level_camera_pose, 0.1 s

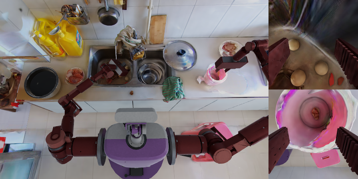R 611 1036 489, 0 100 -1, 100 0 1, 58. L -81 1270 628, 51 78 35, 62 -6 -78, 55. Camera 1221, -1 95 32, 100 1 0
R653759372500600499600500501058 L480817407551578535562494422055

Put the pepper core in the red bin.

R653760372500600499600500502057 L477829414549579537564497423056
